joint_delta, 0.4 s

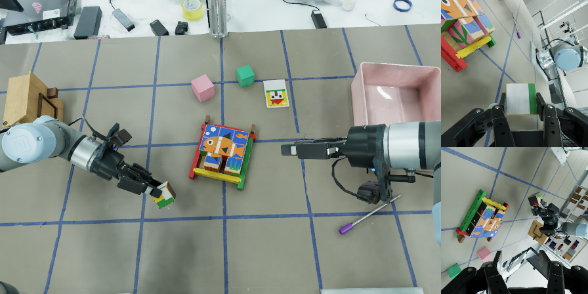R joints 68 -113 133 -104 -34 -222, 401 -152 281, 26 79 -56, -39 62 68, 59. L joints -72 -108 -118 -103 48 96, 369 164 121, -39 -83 -39, -58 -10 81, 45. Camera 177 -20 801, 41 3 -91, -2 -100 -4

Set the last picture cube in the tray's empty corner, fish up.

R500500500500500500501 L512411532188331178460
